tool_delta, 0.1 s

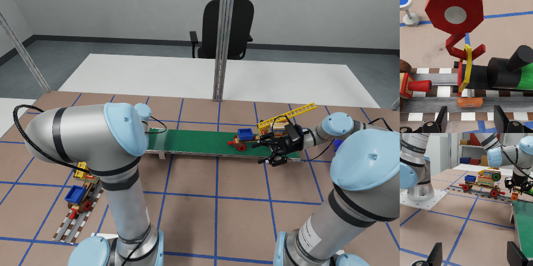R 235 675 500, -94 31 -16, -19 -8 98, 72. L -395 825 669, -54 84 10, 19 0 98, 56. Camera 897, 1 74 67, 100 -1 0

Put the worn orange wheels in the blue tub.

R500500500500500500499 L501500511500500500500
